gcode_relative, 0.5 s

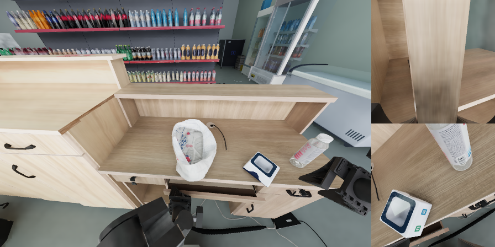R 365 -367 98, 71 8 -70, -36 -81 -46, 74. L 392 134 -127, 94 2 -35, -35 1 -94, 48. Camera 185 42 493, 78 7 -62, 8 -100 -2

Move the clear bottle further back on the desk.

T1 G91 G1 X24.4 Y-32.5 Z30.0 A-12.7 B-3.9 C2.3 S74.0
T2 G91 G1 X35.5 Y0.8 Z0.0 A0.0 B0.0 C0.0 S40.3
